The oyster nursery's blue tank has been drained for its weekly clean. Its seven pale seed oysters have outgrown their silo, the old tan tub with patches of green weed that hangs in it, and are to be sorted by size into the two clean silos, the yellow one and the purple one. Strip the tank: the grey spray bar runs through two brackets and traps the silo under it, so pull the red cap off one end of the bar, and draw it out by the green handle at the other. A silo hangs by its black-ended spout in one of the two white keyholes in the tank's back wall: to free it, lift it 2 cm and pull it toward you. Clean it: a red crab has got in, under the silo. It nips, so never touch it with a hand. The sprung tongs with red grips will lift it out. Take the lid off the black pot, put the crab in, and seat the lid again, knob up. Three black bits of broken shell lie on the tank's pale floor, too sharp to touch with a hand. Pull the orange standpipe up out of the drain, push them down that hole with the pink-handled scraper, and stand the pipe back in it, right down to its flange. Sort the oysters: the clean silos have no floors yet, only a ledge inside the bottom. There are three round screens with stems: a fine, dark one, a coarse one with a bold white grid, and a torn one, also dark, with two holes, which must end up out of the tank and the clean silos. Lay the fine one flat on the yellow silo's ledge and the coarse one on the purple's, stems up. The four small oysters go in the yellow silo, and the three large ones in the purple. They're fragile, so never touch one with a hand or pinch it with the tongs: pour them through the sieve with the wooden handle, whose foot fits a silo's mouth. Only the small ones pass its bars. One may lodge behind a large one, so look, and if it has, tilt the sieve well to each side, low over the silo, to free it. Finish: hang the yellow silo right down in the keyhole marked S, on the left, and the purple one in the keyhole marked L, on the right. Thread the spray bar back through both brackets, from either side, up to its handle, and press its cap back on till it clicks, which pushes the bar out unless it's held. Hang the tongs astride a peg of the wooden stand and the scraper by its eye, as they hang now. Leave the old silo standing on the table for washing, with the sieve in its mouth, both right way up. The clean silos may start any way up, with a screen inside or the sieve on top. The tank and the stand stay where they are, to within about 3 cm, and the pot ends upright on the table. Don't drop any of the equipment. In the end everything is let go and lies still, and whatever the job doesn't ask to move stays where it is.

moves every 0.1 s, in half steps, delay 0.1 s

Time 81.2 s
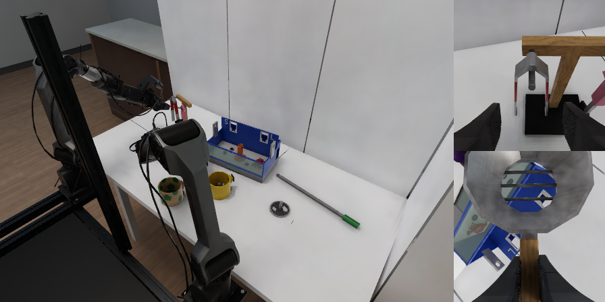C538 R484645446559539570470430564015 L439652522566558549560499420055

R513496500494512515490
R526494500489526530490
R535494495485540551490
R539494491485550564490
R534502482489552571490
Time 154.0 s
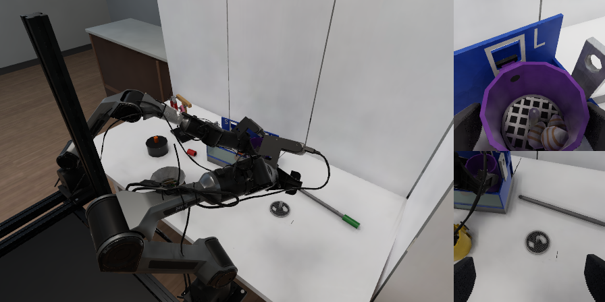C538 R533630388530567568592499460097 L534665463572557540548500412089

L502498499
L502498499
R489522509490502516500 L480482488
R479546515481504531500 L458468478
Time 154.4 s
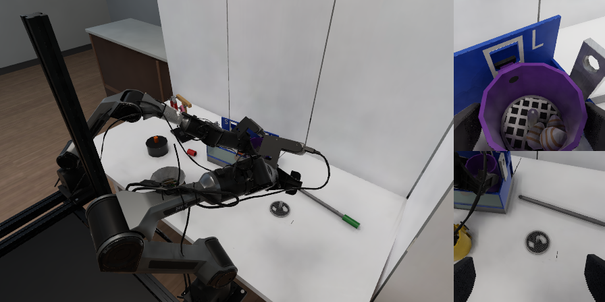C538 R533630388530567568592500460097 L534665463573557539547501412089

R468572527467512545500 L432448478500498500500
R464588532454518548500 L420434478500496500500
R458590550450526534500 L404426512501492504500
R473560543463522515500 L431450523501492504500
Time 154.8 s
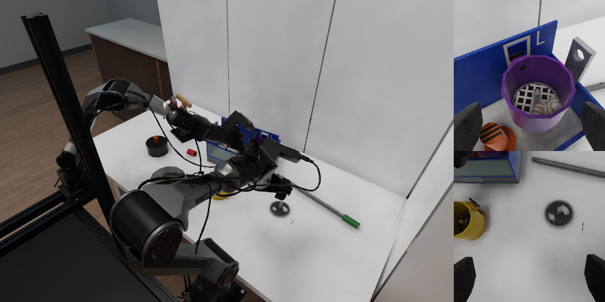C538 R526643392513585552588513455097 L523656460573557538547500412089

R470560558464526504500 L421450549502490509500
R454556579477522491500 L403454562499488511500
R432556603485522482500 L377446568499488514500
R414548610501516476500 L366442561497488513500
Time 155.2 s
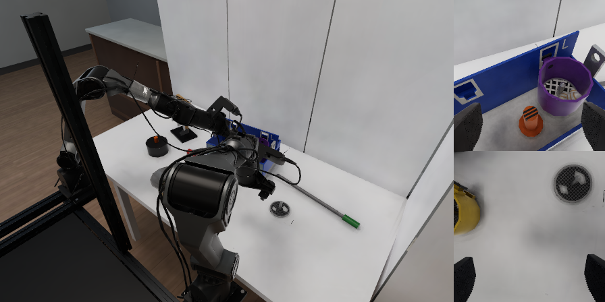C538 R517657402517595527581502442097 L507643468569559542551501414089

R403538612512510477500 L360446551497490513500
R394528598522504482500 L353458539496492511500
R391524588525498487500 L348466530496494511500
R409516565522498492500 L344478515495496509500
